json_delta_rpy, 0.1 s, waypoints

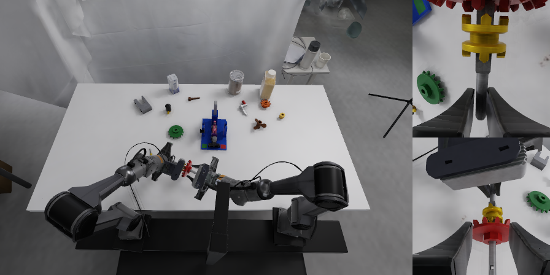R 158 72 137, 51 72 -47, 86 -42 29, 35. L 234 172 82, 48 -23 -84, -74 42 -54, 10. Camera -173 38 927, 52 -2 -85, -1 -100 2

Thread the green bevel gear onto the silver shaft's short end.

{"right": {"position": {"x": 4.1, "y": -19.5, "z": -0.5}, "rotation": {"roll": -0.5, "pitch": 12.3, "yaw": -1.4}, "grip": 0.32}, "left": {"position": {"x": 32.3, "y": -31.5, "z": -2.7}, "rotation": {"roll": -1.9, "pitch": -4.7, "yaw": -2.3}, "grip": 0.00}}
